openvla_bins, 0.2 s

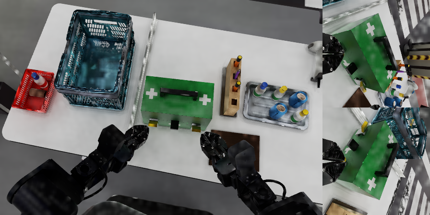R 132 90 771, -38 -50 78, 89 -44 15, 0. L -51 69 780, 55 -38 74, 75 63 -22, 0. Camera 913, 0 -33 -94

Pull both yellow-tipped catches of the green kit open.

125 122 135 128 128 128 0 131 122 135 128 128 128 0
